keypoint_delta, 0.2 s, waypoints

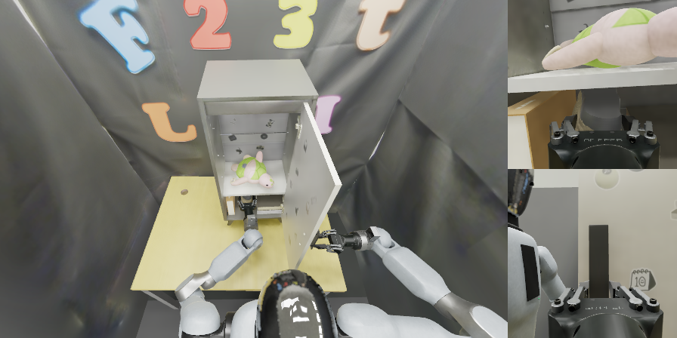R 226 768 321, -98 -17 -8, -8 0 100, 30. L -45 1006 715, -14 6 99, 99 6 13, 69. Camera 1266, 0 74 67, 100 0 0

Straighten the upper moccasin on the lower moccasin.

R502500502496500534502500474 L499500500515501502485499498
